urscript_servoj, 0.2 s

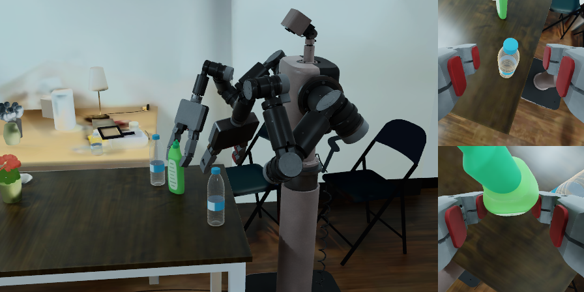R joints -39 100 -148 91 28 -103 -146, 507 -113 138, 33 23 -92, 56 -83 0, 71. L joints -138 -62 107 -127 -85 110 -4, 360 219 257, 14 -61 -78, -94 -32 8, 106. Camera 532 1773 896, -10 -93 -34, -99 11 0
servoj([-0.6893, 1.7487, -2.5759, 1.5932, 0.4935, -1.7944, -2.5502]) # right
rq_move(85) # right
servoj([-2.4033, -1.0768, 1.8674, -2.2160, -1.4887, 1.9149, -0.0679]) # left
rq_move(0) # left

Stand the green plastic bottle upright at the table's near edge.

servoj([-0.6890, 1.7481, -2.5764, 1.5932, 0.4942, -1.7925, -2.5506]) # right
rq_move(120) # right
